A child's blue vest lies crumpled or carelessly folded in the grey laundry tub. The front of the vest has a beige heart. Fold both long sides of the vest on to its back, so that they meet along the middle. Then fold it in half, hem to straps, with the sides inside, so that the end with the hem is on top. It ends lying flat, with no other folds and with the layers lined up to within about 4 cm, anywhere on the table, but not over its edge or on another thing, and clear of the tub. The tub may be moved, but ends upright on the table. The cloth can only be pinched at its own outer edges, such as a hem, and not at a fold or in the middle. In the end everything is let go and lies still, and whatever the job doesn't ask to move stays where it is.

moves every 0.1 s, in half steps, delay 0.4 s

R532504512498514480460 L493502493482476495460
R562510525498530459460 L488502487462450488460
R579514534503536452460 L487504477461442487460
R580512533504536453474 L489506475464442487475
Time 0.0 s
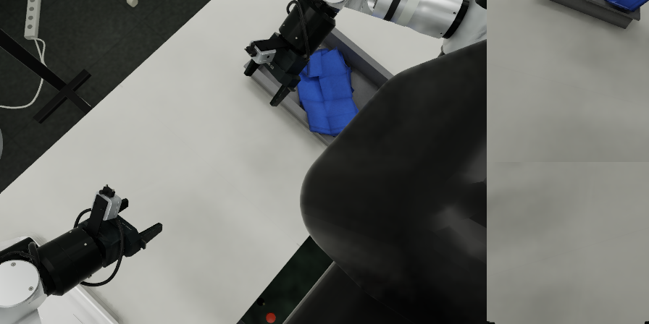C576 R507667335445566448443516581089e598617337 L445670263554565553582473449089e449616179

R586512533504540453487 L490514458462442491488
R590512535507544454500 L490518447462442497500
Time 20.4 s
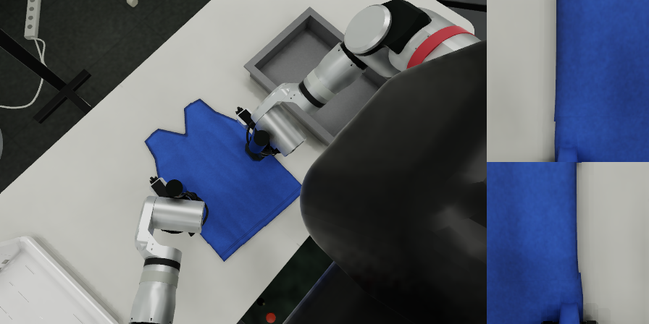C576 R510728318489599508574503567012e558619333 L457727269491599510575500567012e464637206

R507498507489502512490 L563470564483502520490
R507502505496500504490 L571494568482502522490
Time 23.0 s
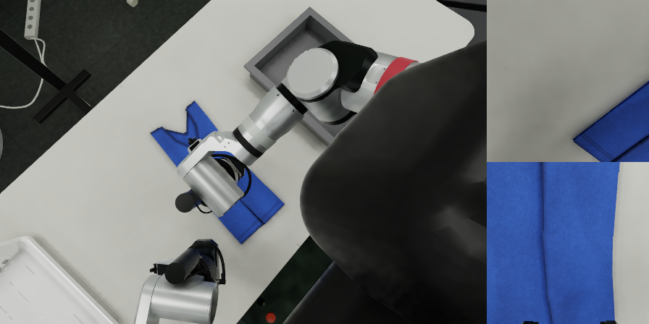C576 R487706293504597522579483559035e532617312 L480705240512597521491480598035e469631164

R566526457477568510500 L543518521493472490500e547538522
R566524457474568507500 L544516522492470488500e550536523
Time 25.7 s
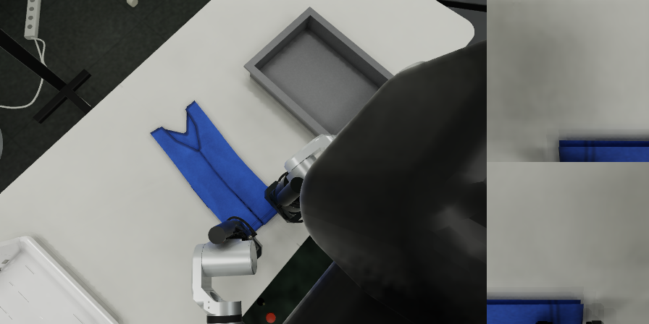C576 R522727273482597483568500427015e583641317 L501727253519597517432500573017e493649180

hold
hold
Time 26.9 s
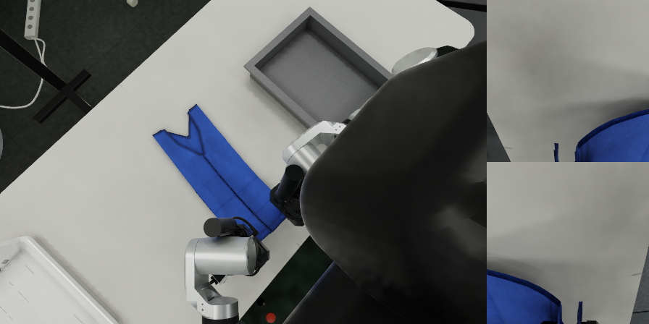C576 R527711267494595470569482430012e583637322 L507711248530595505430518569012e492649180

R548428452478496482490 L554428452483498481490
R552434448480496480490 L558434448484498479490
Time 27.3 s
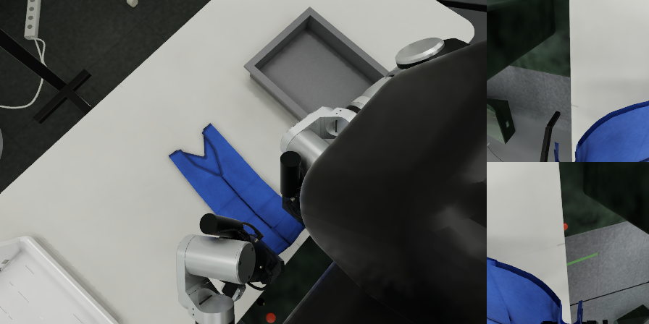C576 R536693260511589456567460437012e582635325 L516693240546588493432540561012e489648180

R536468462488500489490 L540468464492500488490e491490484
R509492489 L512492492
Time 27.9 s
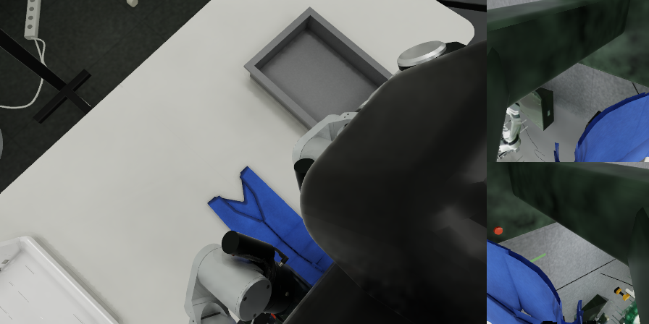C576 R551676246528576441559438449012e583636324 L532677225562576480441562552012e482644176

L501500504
hold
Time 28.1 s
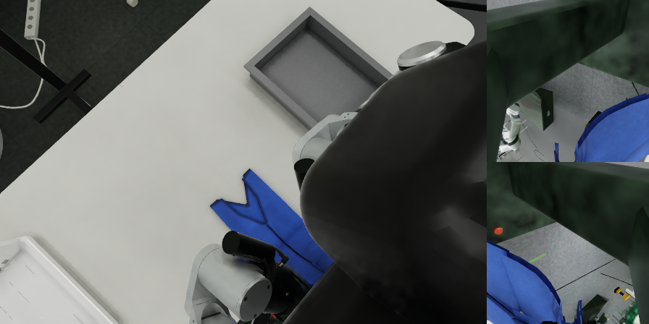C576 R551676246528576441559438449012e583636324 L532677225561576480441562552012e482644176

hold
hold
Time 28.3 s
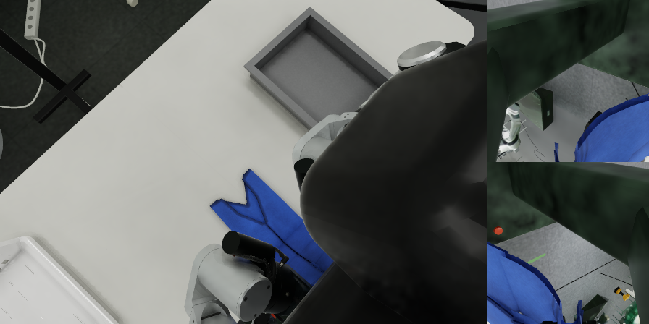C576 R551676246528576441559438449012e583636324 L532677225561576480441562552012e482644176

R462494529493500493490 L463494533495500491490
R426488561487500485490 L427488565488500484490
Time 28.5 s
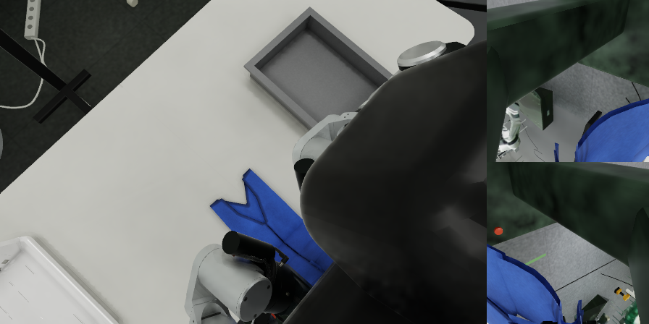C576 R551676246528576441559438449012e583636324 L532677225561576480441562552012e482644176

R405498580488506487490 L405498585485500486490e417474596
R409506579488508487490 L408506586485504486490e422466602
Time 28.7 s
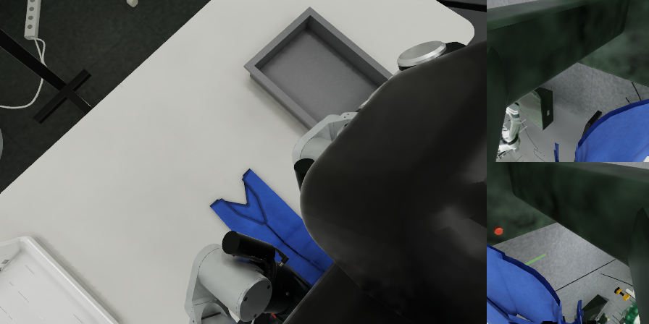C576 R551676246528576441559438449012e583636324 L532677225562576480441562552012e481644176

R417524575488510487490 L413524586488506489490
R422536572489510488490e439478507 L419536583489508491490
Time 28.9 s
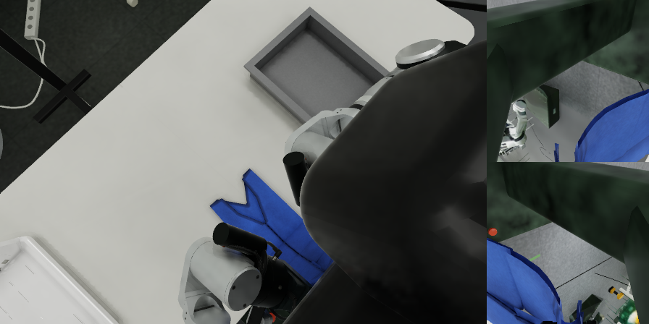C576 R547675250532572438557433452012e580635325 L528675229566572477445567550012e478644180

R431548567492510491490e436478504 L429548577490508492490e474460612
R433558566497510494490 L429558574495506497490
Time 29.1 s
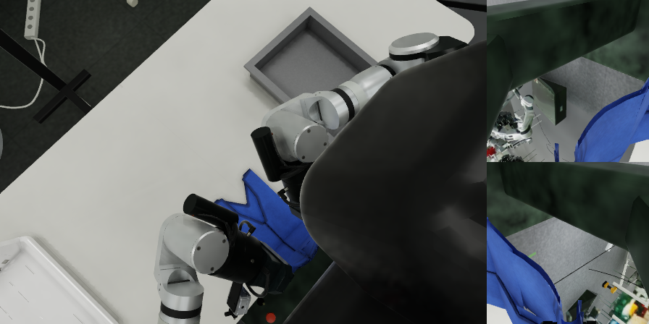C576 R538675258535567434553428455012e575633326 L519676237570566472449573546012e471642190

R437566559503508500490 L435564569501504504490
R443568554507504505490 L443566562505504509490
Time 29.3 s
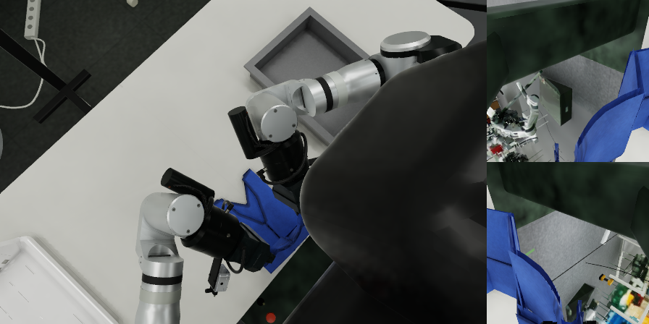C576 R530679266536562430548424456012e569632327 L511679246572562468454577545012e466638201

R448564550514502512490 L449564557512502513490e521458592
R449562548519502515490 L453558553516500518490e524460578
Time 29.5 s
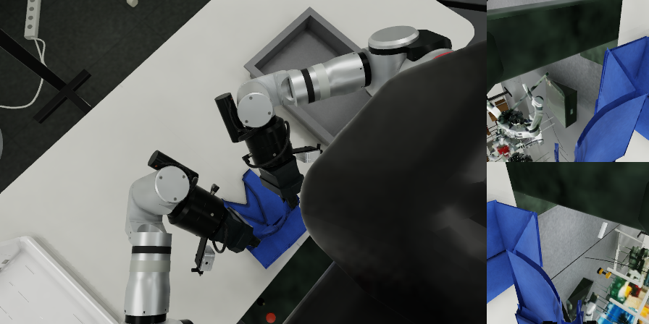C576 R523684273535560428545422457012e563630326 L503685253572559465457579544012e464635212

R451554544520500520490e467486490 L452552548519500521490
R454550541522500521490 L458548546520500522490
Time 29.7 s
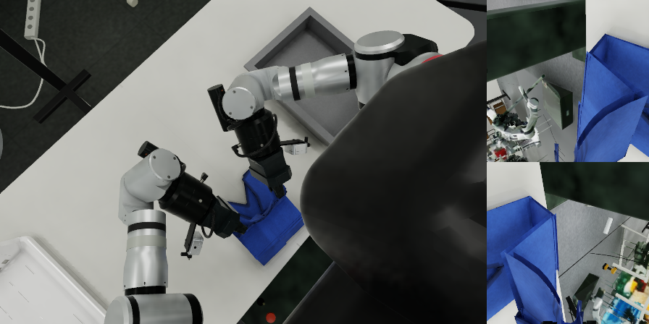C576 R517692279532561428544423455012e557629324 L497692260571561464457577547012e466631223

R463536536520500520529 L467536541517500519529
R470526527516500515529 L473524533516500515529
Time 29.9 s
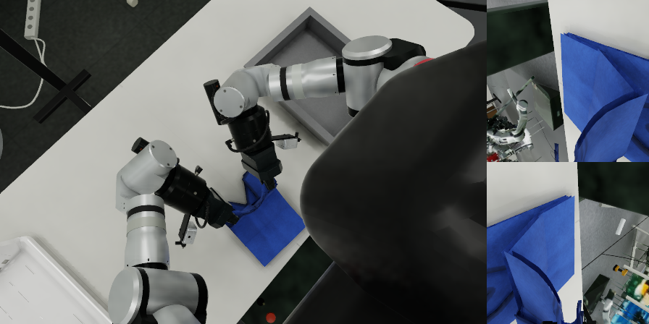C576 R512699285529567431548428450012e552629321 L492699266567566468453572551012e468628232

R474522528515498514522 L473522527516500515521e496498498
R477524531518500514505 L468526521513500515500
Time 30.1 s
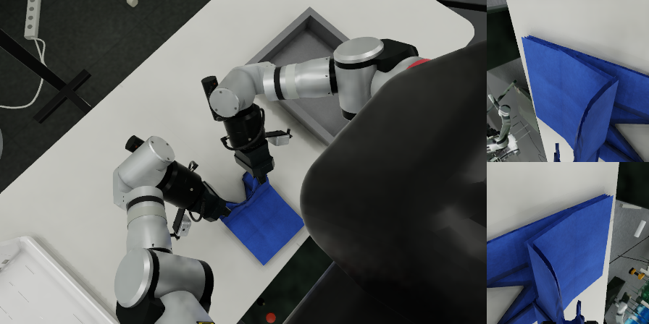C576 R507705290523574437553436444012e549628320 L486705271562574473448564556012e470625237

R476526530518500514500 L468526518513500515500e503500503
R480528531515500514500 L473524524515500516500e497502494
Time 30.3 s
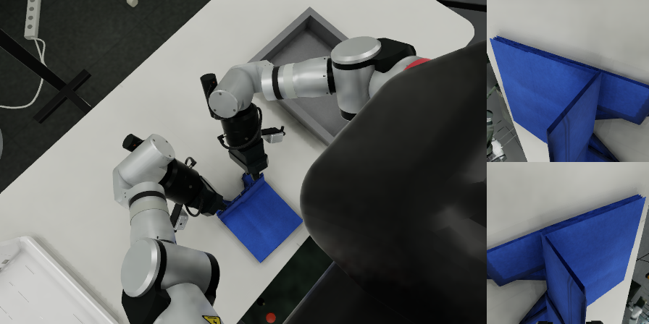C576 R503708293518580442557444440026e548627320 L484709275557580479444556560027e472624240

R491486526518492517500 L481484503516492518500
R503442519520484520500 L487446482515486519500e394506358
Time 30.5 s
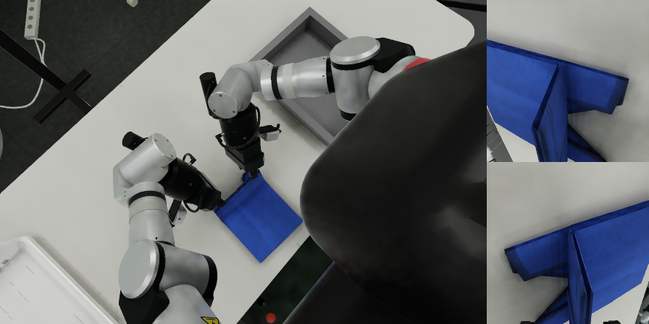C576 R500711296513584447560451437039e548627320 L481711279552584484441549564039e472624239

R510456518514488512500 L490448471513490515500e416500379
R530462527512494511500 L487440450515492516500e423488373
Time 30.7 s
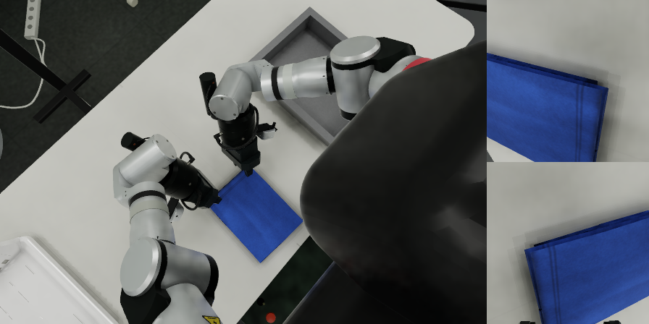C576 R497713299508588452562458434039e548627320 L478714282547588489438542567039e471625238

R545448532516494515500 L478438436516494518500
R564438547519494518500 L466438426516496521500
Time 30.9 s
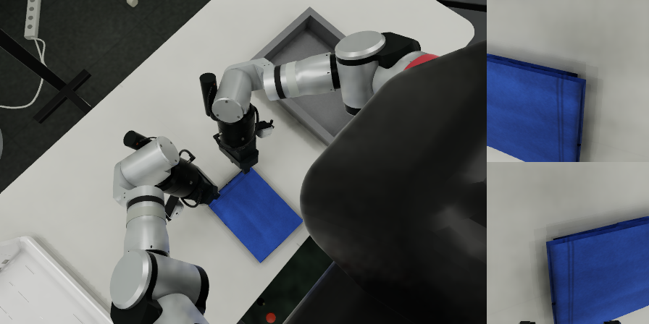C576 R495710300503591458567467434039e551626323 L477713284543590495434535566039e466626232

R575440551518498517500 L463440417516498521500
R583442554519500515500 L461442411516498521500
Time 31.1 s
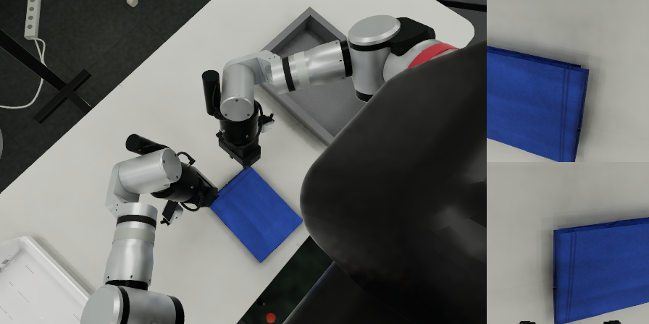C576 R496706301500593463571474435039e556623329 L476707281538593502429528565039e458625220

R585444553519500515500 L460442410513500521500
R556468533511500509500 L472466442506500513500
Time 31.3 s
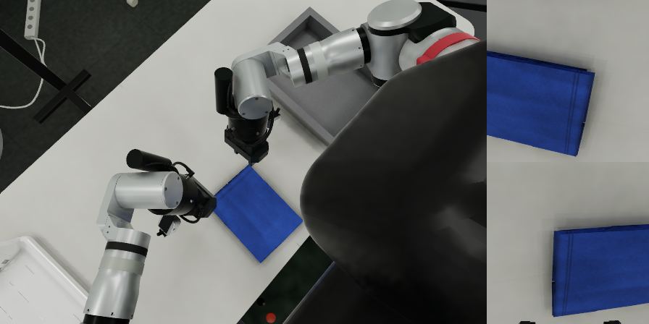C576 R500699304495595468574482435039e564620334 L474700276531595509426518565039e452622208

R526494517 L487492477
R508502506 L495500494
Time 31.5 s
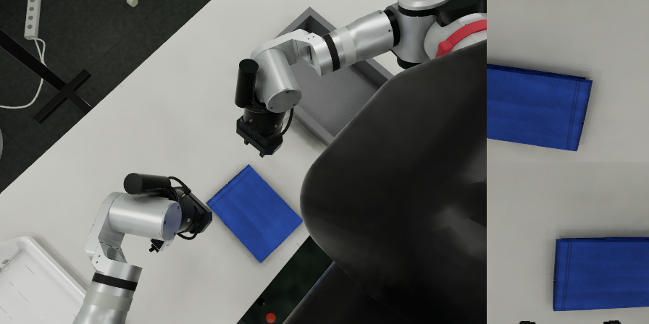C576 R507693309488596474576492435039e575615340 L471693268524596515425509565039e448618196

R505500503 L495500497
R505502503 L495500497
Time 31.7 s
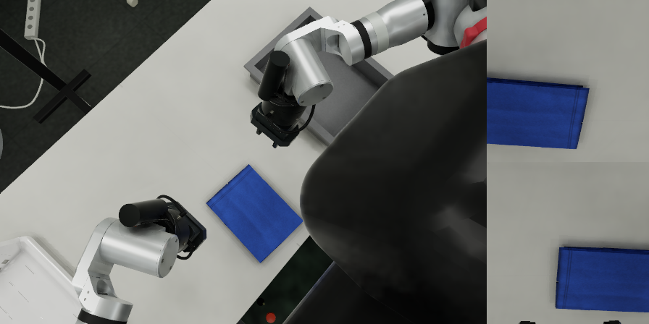C576 R513688313483596479576500435039e584609343 L468688260519596520425501566039e445613186

R505502503 L495500497
R504502504 L496500496
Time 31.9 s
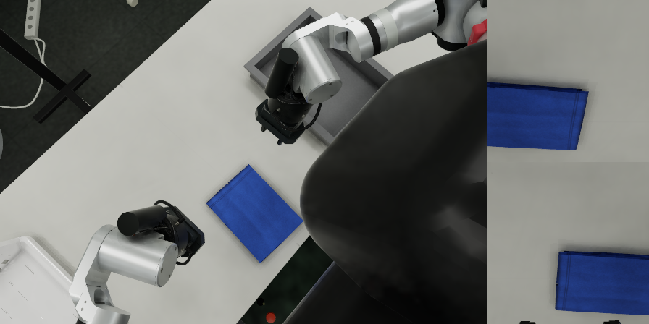C576 R515687313482596480576501435039e586608343 L468688259518596520425500566039e445612184

R503500503 L497500497
hold
hold
